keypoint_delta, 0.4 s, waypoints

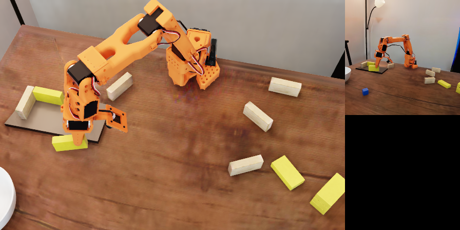R -168 640 354, -18 97 -13, -12 11 99, 14. Camera 700, 0 84 54, 100 0 0

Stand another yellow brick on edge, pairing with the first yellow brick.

R444492548489502526504499498
